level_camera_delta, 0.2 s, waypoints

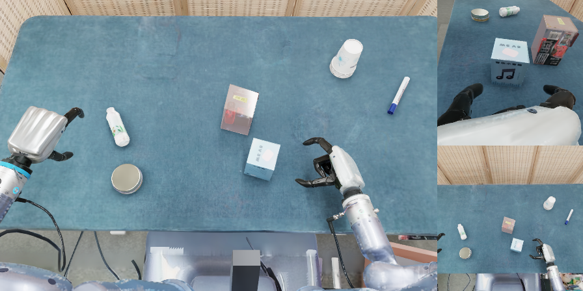R 206 792 301, -85 46 28, 25 -12 96, 87, tips -2 81 134, -9 153 141, -21 78 98, -34 85 78, -49 82 68. L -321 695 332, 24 90 37, 33 -43 84, 79, tips -11 77 136, 0 144 143, 12 81 93, 28 85 80, 45 83 71. Camera 876, 0 91 40, 100 0 0

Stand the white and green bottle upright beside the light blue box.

R522484498505500492509t500501499 L507513509498508509498
